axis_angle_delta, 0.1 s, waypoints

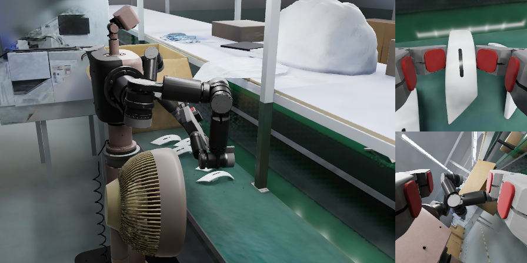R 281 -76 372, 20 94 26, 48 14 -87, 104. L 473 68 68, 67 -6 -74, -14 -99 -4, 14. Camera -322 -1718 867, 35 87 -34, 93 -37 0

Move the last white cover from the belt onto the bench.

right position: 0.0 0.1 0.0; rotation: -0.70 -0.27 0.66 0.4; gripper: 10.6
left position: 0.0 0.8 -1.7; rotation: 0.45 0.85 0.28 4.6; gripper: 0.2
